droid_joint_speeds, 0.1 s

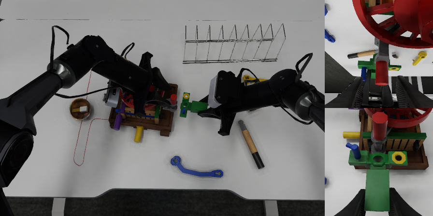R joints 5 103 -57 57 50 -111, 329 -107 123, 12 69 -72, 99 -16 1, 24. L joints -25 113 -85 -51 60 -86, 341 -5 168, -6 -71 -70, 100 -8 -1, 36. Camera -7 -10 853, 42 1 -91, 2 -100 -1

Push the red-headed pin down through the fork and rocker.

[0.00, 0.00, 0.00, 0.00, 0.00, 0.00, 1.00, -0.05, 0.08, -0.03, -0.03, -0.06, 0.02, 0.64]
